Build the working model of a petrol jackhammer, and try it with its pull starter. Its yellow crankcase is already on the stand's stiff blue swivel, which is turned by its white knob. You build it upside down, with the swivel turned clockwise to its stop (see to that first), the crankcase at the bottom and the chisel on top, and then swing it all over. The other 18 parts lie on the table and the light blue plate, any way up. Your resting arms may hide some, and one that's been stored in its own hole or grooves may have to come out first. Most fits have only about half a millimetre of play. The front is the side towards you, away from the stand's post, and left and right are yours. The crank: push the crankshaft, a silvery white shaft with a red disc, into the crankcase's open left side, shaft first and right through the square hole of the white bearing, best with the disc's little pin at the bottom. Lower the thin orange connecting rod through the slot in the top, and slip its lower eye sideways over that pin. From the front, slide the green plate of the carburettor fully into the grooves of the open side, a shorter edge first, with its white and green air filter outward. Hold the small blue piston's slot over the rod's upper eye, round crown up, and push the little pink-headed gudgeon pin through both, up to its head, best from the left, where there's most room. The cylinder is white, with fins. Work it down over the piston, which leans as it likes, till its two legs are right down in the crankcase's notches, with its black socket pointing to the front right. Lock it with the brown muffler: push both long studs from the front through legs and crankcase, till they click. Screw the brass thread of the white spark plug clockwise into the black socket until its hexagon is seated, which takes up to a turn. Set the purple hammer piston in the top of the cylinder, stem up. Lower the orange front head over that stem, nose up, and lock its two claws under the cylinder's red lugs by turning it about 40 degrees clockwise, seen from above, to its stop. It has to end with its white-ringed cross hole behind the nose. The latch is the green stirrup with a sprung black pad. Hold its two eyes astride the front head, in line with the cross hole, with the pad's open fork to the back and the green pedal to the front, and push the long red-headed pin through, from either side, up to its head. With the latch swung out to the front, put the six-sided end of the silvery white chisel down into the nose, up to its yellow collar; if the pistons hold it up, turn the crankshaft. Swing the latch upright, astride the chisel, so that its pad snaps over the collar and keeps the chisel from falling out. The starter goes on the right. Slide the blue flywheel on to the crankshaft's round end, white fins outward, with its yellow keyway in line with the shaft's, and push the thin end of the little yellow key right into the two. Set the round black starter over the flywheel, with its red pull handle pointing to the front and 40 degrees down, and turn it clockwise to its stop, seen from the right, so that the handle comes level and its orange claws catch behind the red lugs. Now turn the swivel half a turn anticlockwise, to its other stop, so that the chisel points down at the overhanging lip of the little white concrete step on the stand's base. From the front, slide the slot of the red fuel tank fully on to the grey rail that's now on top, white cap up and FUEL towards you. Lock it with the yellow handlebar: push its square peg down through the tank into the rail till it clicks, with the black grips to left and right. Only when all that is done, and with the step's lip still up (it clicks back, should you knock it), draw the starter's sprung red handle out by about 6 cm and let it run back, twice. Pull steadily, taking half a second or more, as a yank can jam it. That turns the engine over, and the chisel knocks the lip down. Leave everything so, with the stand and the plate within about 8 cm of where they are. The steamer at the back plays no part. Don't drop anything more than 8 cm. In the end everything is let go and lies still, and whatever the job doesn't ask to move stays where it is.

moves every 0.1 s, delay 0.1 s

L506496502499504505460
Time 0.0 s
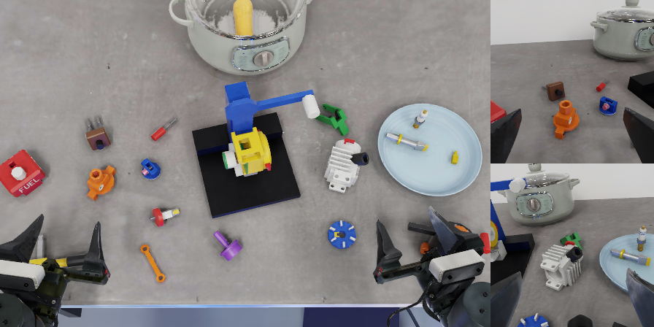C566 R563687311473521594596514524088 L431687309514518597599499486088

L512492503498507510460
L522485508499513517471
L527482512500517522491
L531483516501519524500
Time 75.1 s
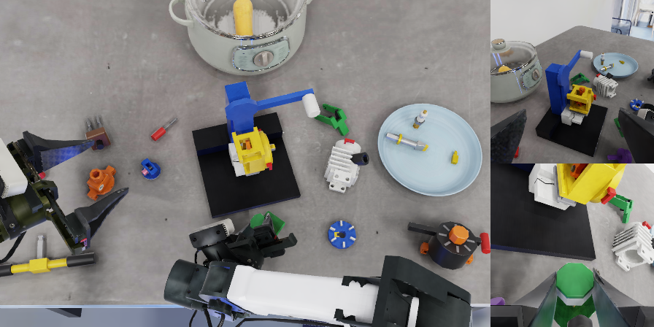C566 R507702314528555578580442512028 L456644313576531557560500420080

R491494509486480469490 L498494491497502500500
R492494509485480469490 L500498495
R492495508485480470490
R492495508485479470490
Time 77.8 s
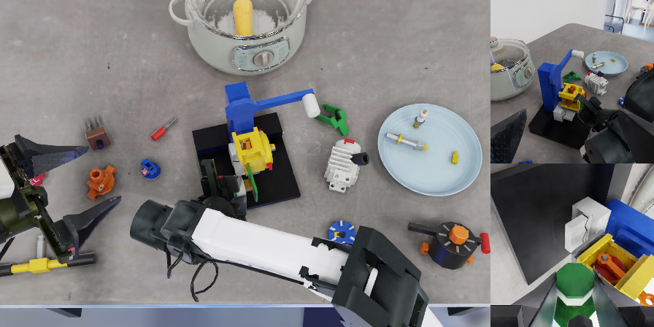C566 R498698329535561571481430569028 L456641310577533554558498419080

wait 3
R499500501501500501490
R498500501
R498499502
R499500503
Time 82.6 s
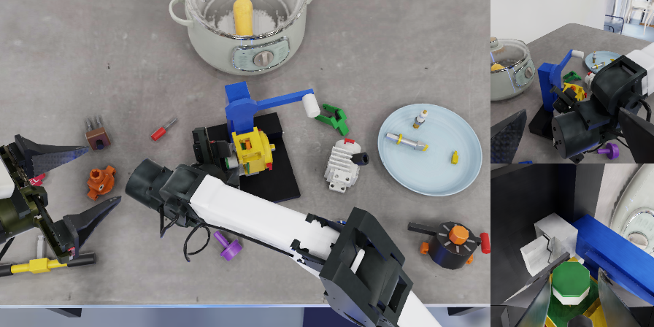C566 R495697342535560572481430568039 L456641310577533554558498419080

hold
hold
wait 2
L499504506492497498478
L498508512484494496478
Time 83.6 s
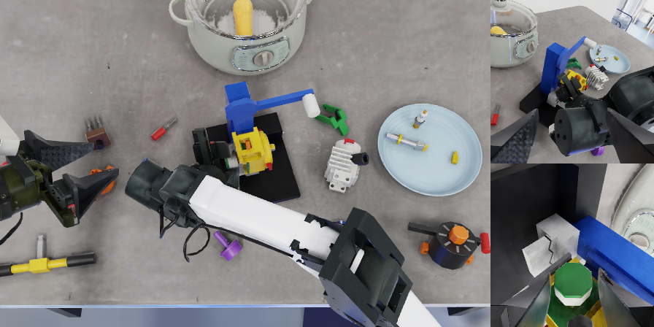C566 R494696342534561572481430569039 L454648319572547551568463437059

R492467468501507513500 L498526523464479496500
R502460466501514523500 L497528523464478497500
R511459473501521531510 L498530522465476499500
R513463478502524534510 L498532521466475500500
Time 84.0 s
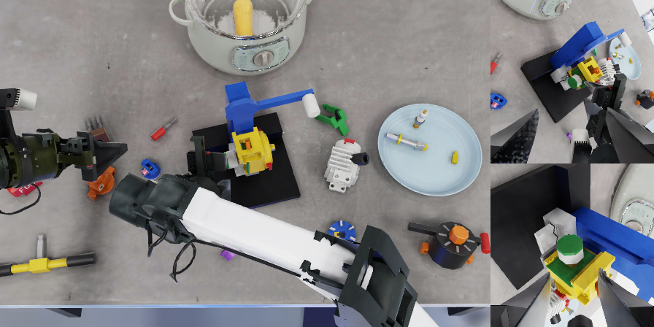C566 R492685331530566569500428570041 L454656327565562544576441472059

R512478485500524534506 L499534520467474502500
R510488489499524534500 L498535519468473504500
R506497498499524534500 L499537518469472506500
R503501503499524535500 L499538517470470507500
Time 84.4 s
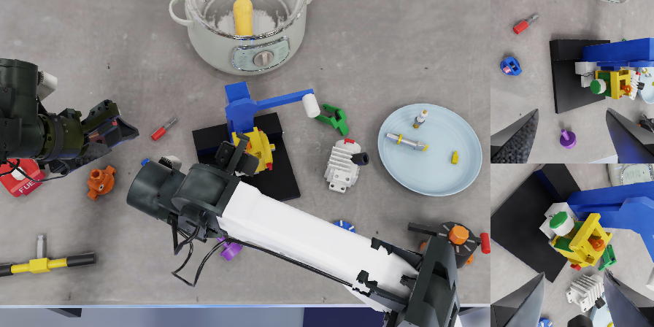C566 R497677325519577561547439563048 L454668334552579533577440521059

R500504508499524536500 L499540515472469510500
R497505511499523537500 L498541513473468512500
R496504514499523537500 L498542511476467514500
R496502514499522537500 L497543510478467516500
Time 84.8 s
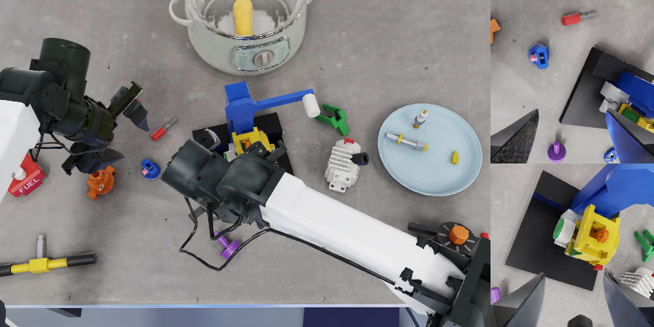C566 R498680327499584554586473543048 L455684341531593517563466570059

R497499514498521537500 L497546509481466519500
R497497514498520538500 L497549507483466521500
R498493514498520539500 L496549504488474517500
R499490513498519539500 L495546501493483512500
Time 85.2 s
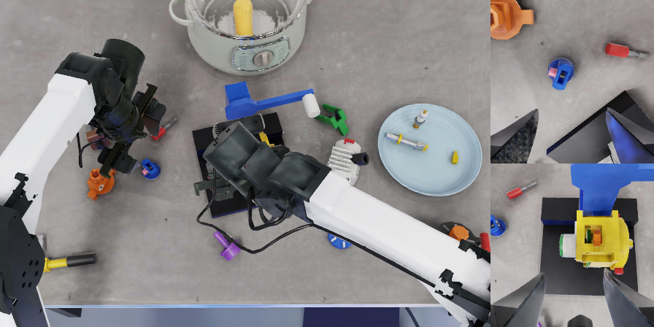C566 R499682331476581553597517519048 L457701344509600503537494593059

R501486512498517539500 L494528501498491507500
R503484510498516539500 L495513501500496505500
R506480507498514540500 L496503500500499503500
R509478505498513541500 L496503499499500503500
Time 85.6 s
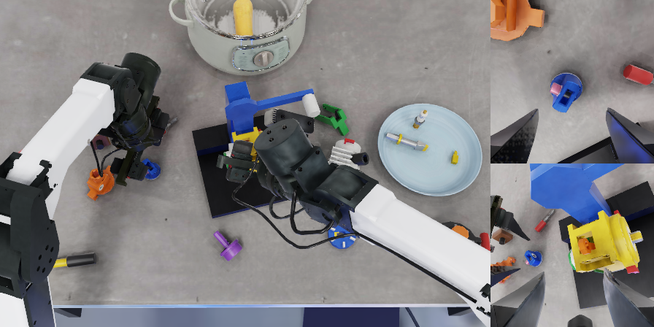C566 R501680333452568556581559497048 L456707344505600502530497595059

R513474501497511541500 L496503499499500503500
R515472497497509542500 L496503498499500503500
R519470489498506542500 L496503498499500503500
R522470483498503542500 L498502498
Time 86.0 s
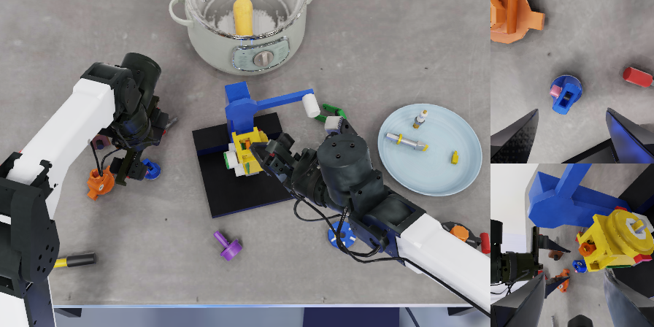C566 R507674332434546560547587485048 L456708344504600502530497595059

R525469472499499541500 L499502499
R527469464499496541500
R522474467500495532500
R516479473502495522500
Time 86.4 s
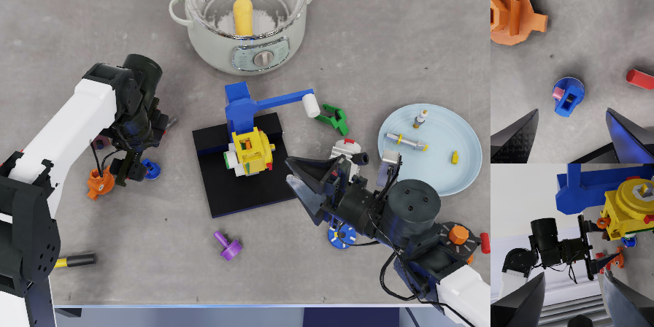C566 R516667321420514558502598479048 L455708344502600501530498595059

R508486485502497512500
R503491494502499505500
R502494499502500502500
R502495499
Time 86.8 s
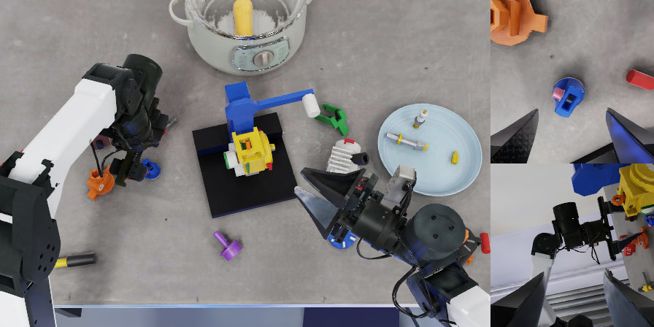C566 R519664316417502555488597478048 L455708344502600501530498595059

R502495499
R502495499
R501497500
hold
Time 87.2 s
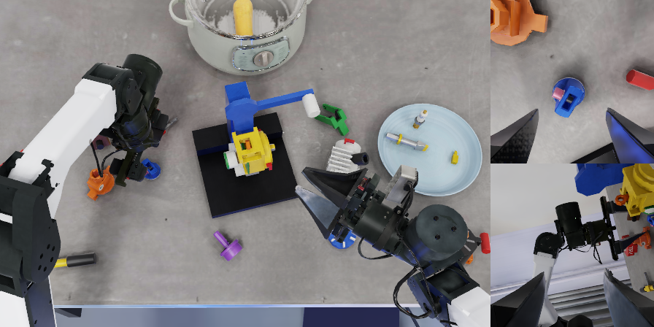C566 R519663316417501555488597479048 L455708344502600501530498595059

hold
hold
hold
L499508499
L499515499499499500500
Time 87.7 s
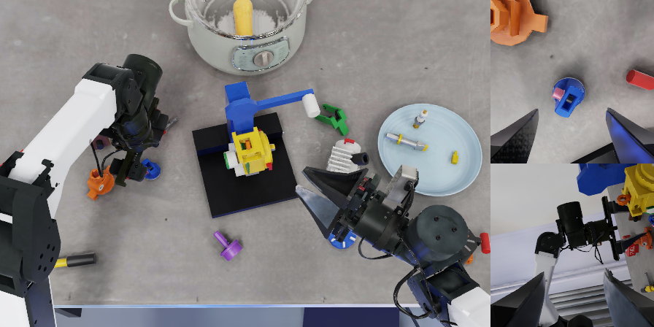C566 R519663316417501555487597480048 L455709343502600501530499595059

L499517500
L500511502
L500508503
L500508503
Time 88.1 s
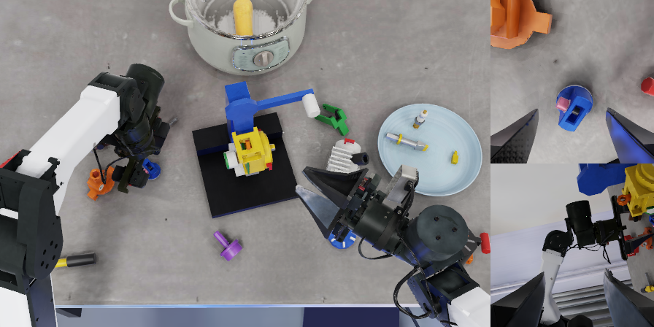C566 R519663316417501555487597480048 L455714343502600500529500596059

L499508502
L499508502
L500505503
L500506503
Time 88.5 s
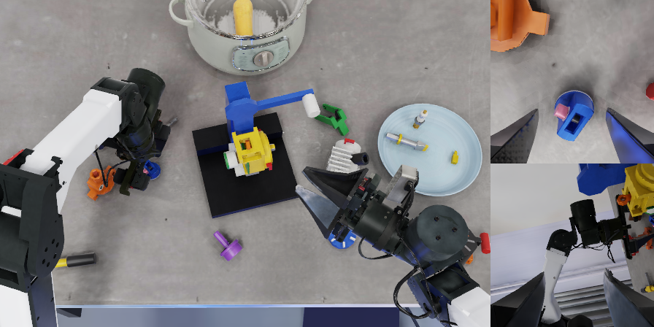C566 R519663316417501555487597480048 L455717343502600500529500596059

L500506502
L500505502
L500502502
L500500502
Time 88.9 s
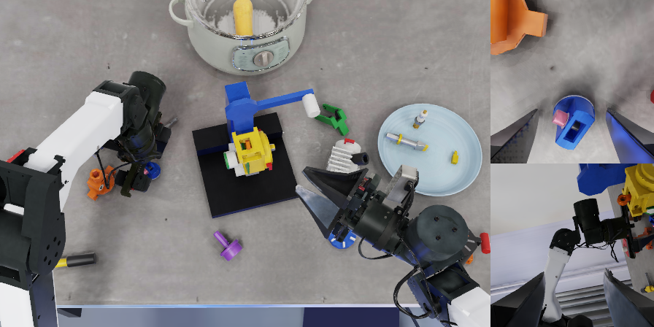C566 R519663316417501555487597480048 L455719343502600500529500596059

L499500502500500500460
L499500502500500500460
L499500501500500500460
L499500500500500500467
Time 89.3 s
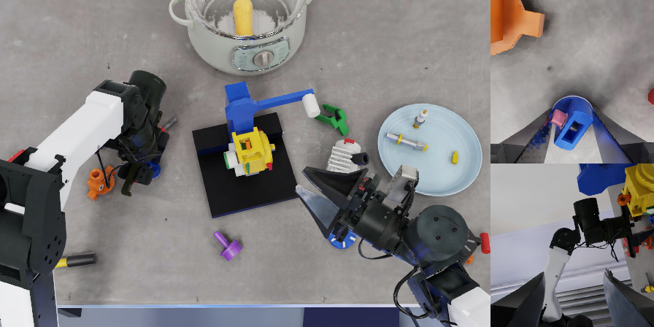C566 R519663316417501555487597480048 L455719343502600500529499596035

L500500500500500500467
L500500500500500500467
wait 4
L503485501501502498490
L506470501502504496490
L521463501507515488490
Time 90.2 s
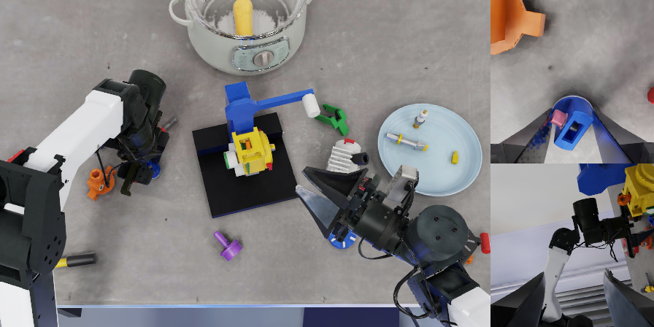C566 R519663316417501555487597480048 L455717344502600500530499595035

L535465501512525481490
L543472499516531478490
L544473500518532478490
L541471498521532480490
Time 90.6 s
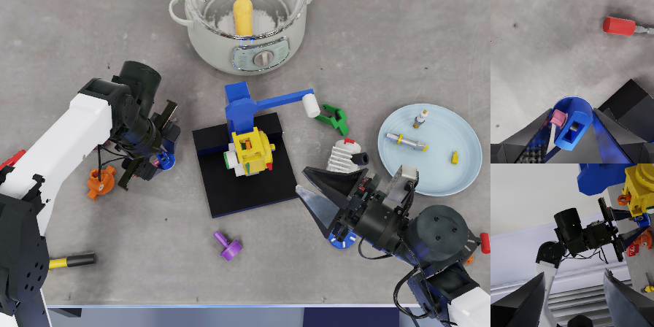C566 R519663316417501555487597480048 L465706343524597510552479582035

L539469497523532480490
L538467494525532481490
L536465493526532482490
L535464491527531483490
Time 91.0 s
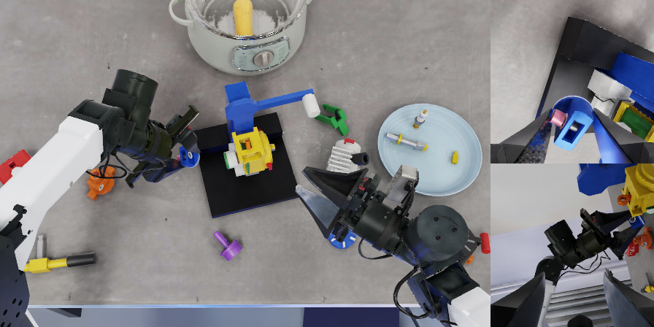C566 R519663316417501555487597480048 L479696340552583520571445544035

L533463489528531483490
L533464489530530483490
L533464490532530483490
L534465491533529483490
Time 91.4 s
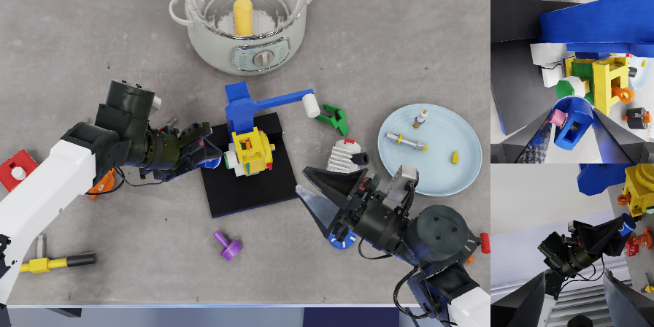C566 R519663316417501555487597480048 L489686335573565521567426499035

L534466492533528483490
L533467491534527484490
L532467490535527484490
L530467486536526483490
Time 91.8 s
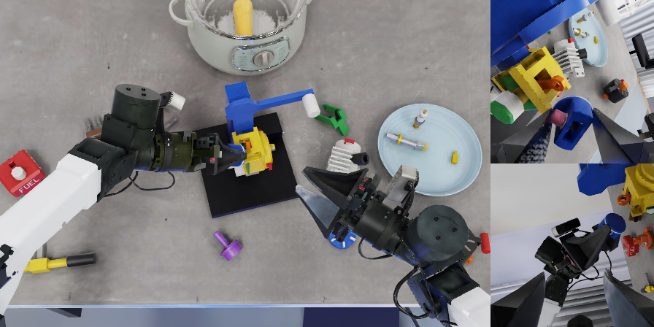C566 R519663316417501555487597480048 L500678333588545516547426452035

L528468484536525483490
L525470480536525483490
L522470478536524483490
L518473477534522484490
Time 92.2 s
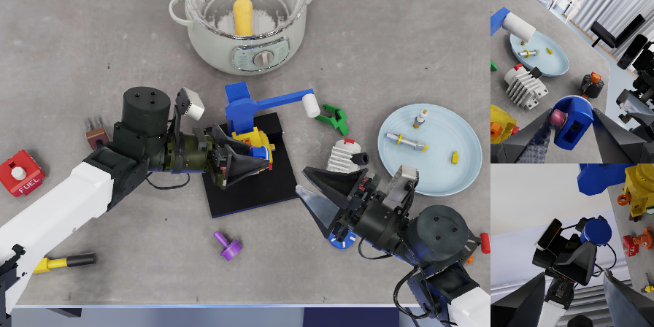C566 R519663316417501555487597480048 L509670327597525504517447417035

L514475478531519485490
L509481482524515488490
L506485485518511490490
L504489490511507494490
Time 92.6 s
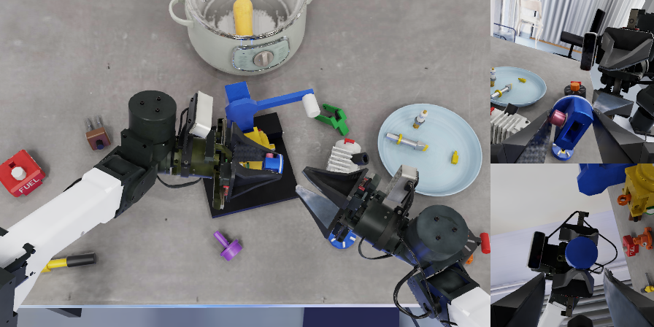C566 R519663316417501555487597480048 L513665322599514493497472404035

L503491493506505496490
L501493495504503497490
L501494496503503498490
L501493496503503498490
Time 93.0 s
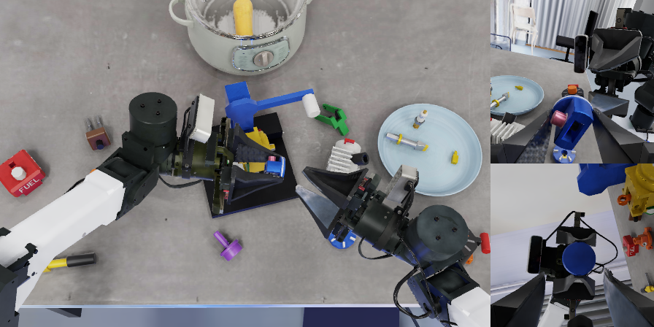C566 R519663316417501555487597480048 L513664321599512492495475403035

L501493496503503498490
L501495496502502498490
L501496498
L500497499
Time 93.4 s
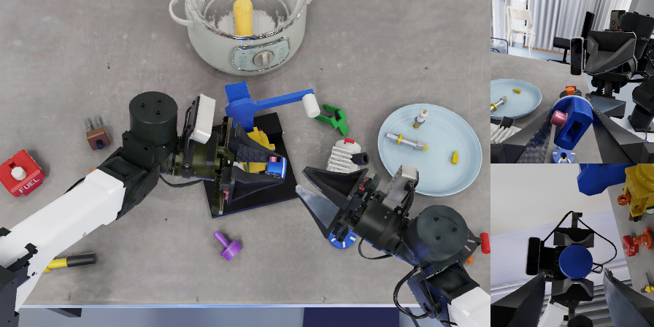C566 R519663316417501555487597480048 L514663320599511490493478403035

hold
hold
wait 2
R494499503500501499500
R489499506499502498500
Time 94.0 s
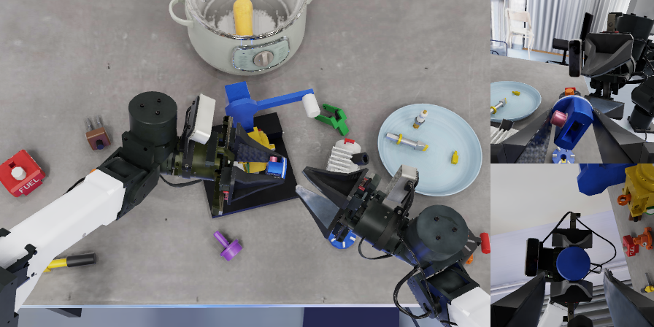C566 R519663316416501555488597480048 L514663320599511490493478403035

R489498506499502498500
R491500506
R492501506
R493499506
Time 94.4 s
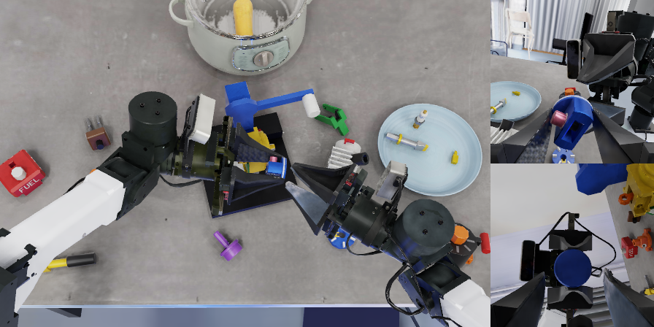C566 R515663318417503556489597479048 L514663320599511490493478403035

R494497506
R495497504
R495497504
R494497504
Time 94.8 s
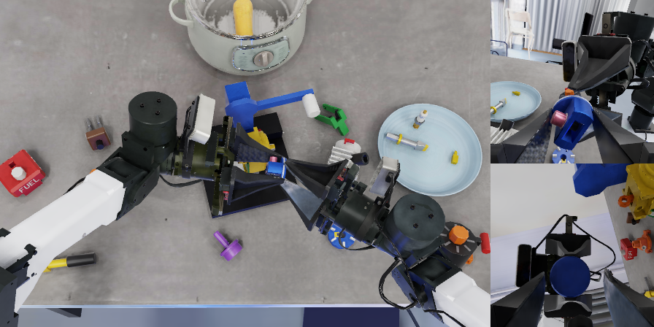C566 R513663320417504556490597479048 L514663320599511490493478403035

R495497503
R497498502
R499497501
R500497501501500500460
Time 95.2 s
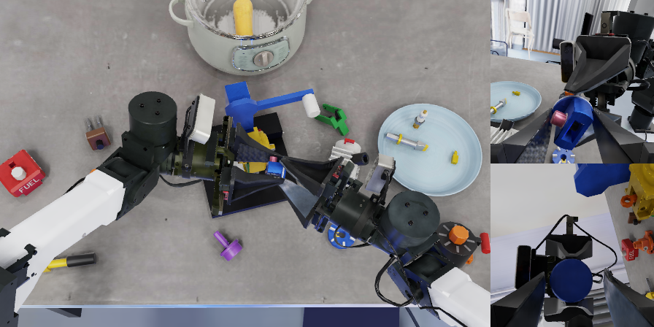C566 R512663320417504556490597479048 L514663320599511490493478403035

R499498500501500500460
R499499500500501500464
R500499500500501500465
R500500500500500500465
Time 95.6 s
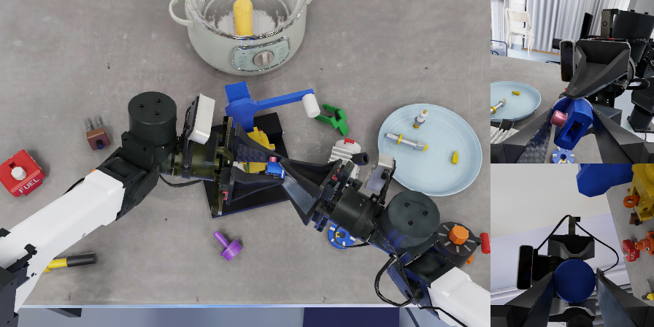C566 R512663320418503557489597479035 L513663320599511490492478403035

R500501500500500500465
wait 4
L500501500500500500514
L500500500500500500510
L492499501500500500508
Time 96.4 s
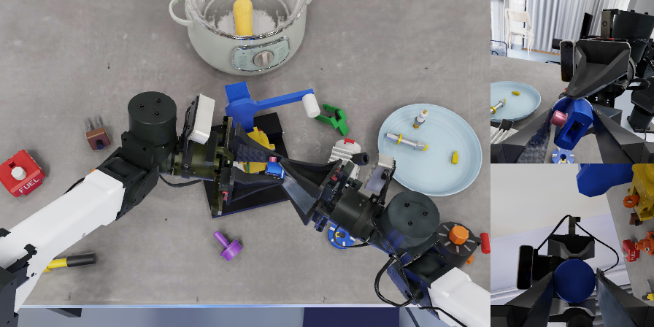C566 R512663320418503557489597479035 L513663320599511490492478403044

L486499502
L483500501
L489502499
L491502498
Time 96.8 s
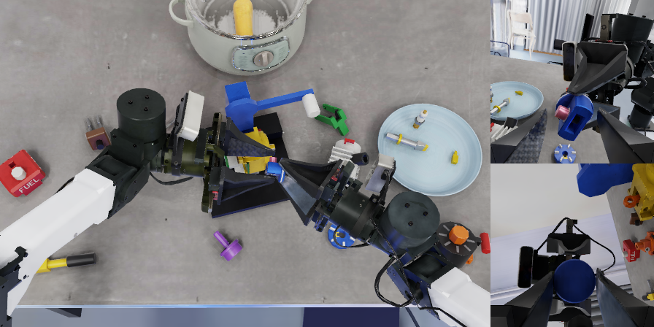C566 R512663320418503557489597480035 L509662321599510491493479403044

L491501497
L490501498
L490501499
L490502499
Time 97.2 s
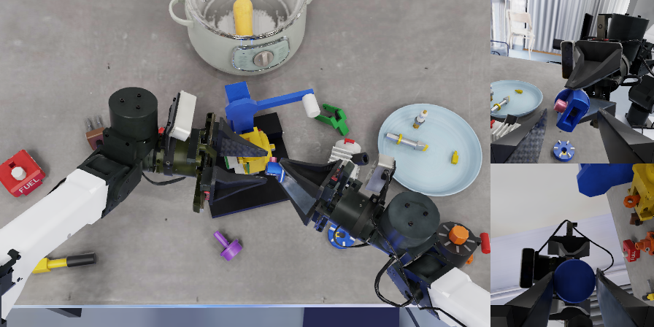C566 R512663320418503557489597480035 L507661321599511490493479403044

L491502498
L493501498
L496501498
L497501498
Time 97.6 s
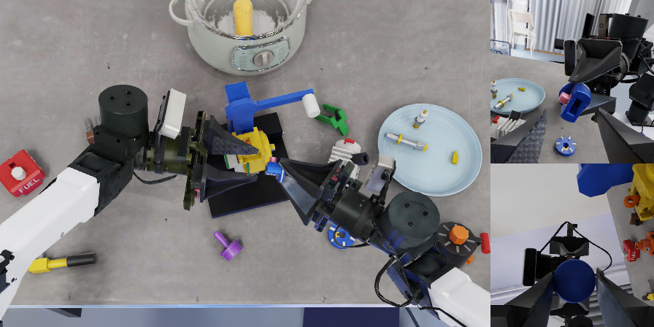C566 R512663320418503557489597480035 L504661322599511491493478403044

L498501498
L498501498
L499501498
L499501498
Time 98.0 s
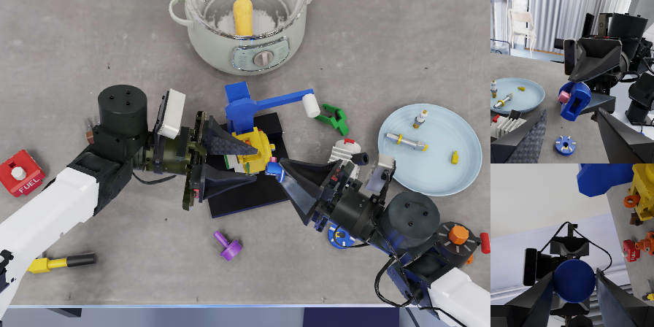C566 R512663320418503557489597480035 L504661322599511491493478403044

L499501499
hold
hold
hold
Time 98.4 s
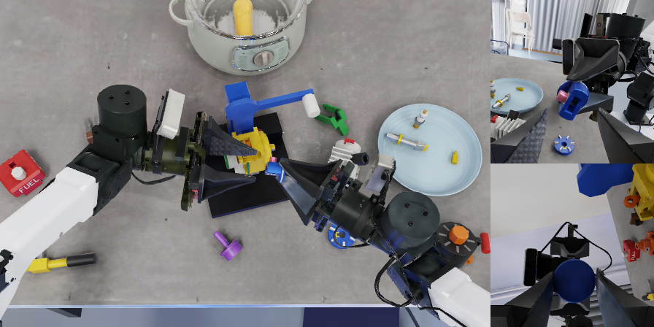C566 R512663320418503557489597480035 L503661321599510490492478403044

hold
R495501510504500491490 L491509510503495500473
R490502520508500483490 L483518521506490500473
R485505528513498473490 L473525531510484500485
R484510530515497467490 L467528535513482500500
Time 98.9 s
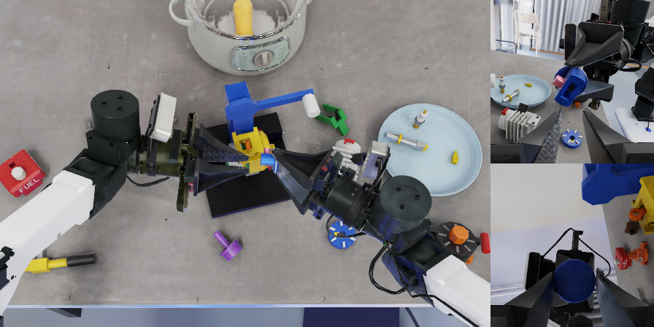C566 R508663327418512557506599488035 L498668326599511500501483402018

R485511528516494465490 L471527534514481501500
R487512525515492464490 L478525532514482501500
R490513521514489464490 L497514522510489501500
R493513517514487464490 L511504513506495500500
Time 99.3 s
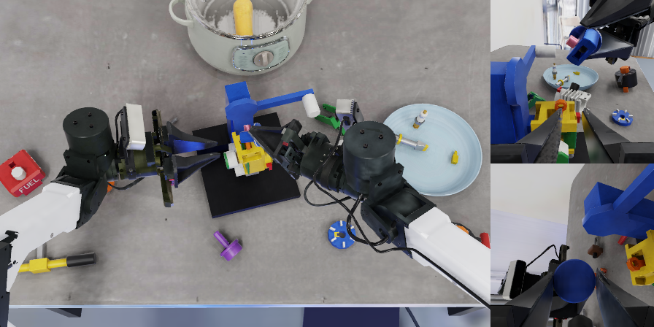C566 R502665337423534554547588511035 L489678337597511522522496403018

R495514513513484465490 L512498505503498500500
R497513510512482466490 L505499503
R499512506511480467490 L500499503
R501511503510478468490 L500499502
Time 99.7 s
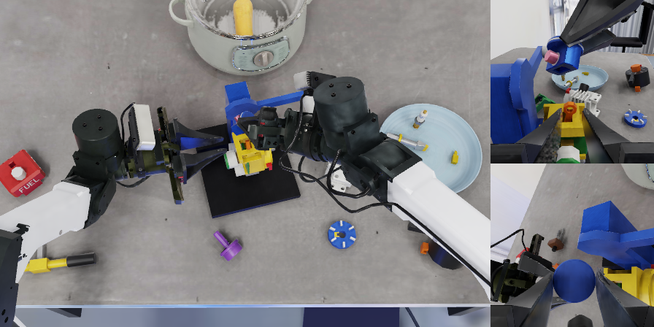C566 R500667342430553547570563533035 L492677338597511523523499403018

R503510500509475470490 L500499502
R504510498509473471490 L500499502
R505508495508472472490
R505507493507471473490
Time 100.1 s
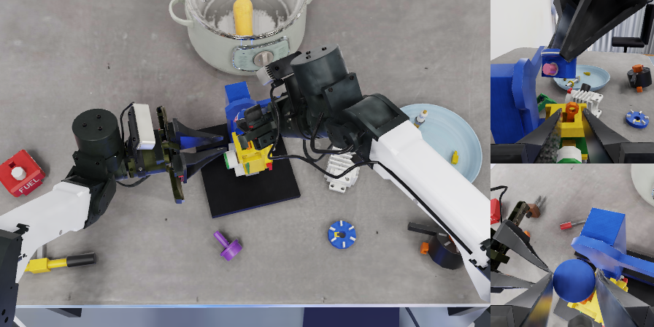C566 R501669344441573534571526566035 L491677338597511524524499403018

R503506491506468476490
R502506491506467478490
R501510490505469481490
R500513490504471484490
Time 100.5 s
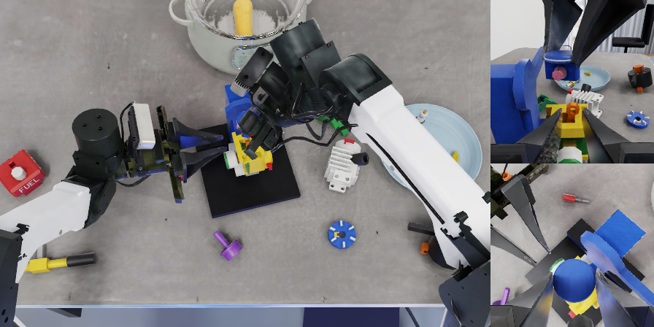C566 R501669343450584523548505588035 L491677338597511524524499403018

R501518492501482490490
R502521495499492495490
R502514497
R500505499
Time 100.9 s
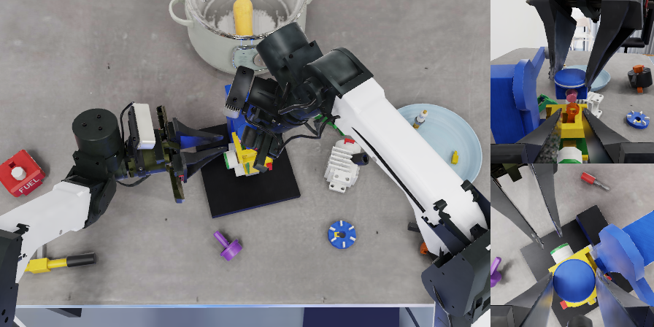C566 R501675341457589515529498596035 L491677338597511524524499403018

hold
hold
hold
hold
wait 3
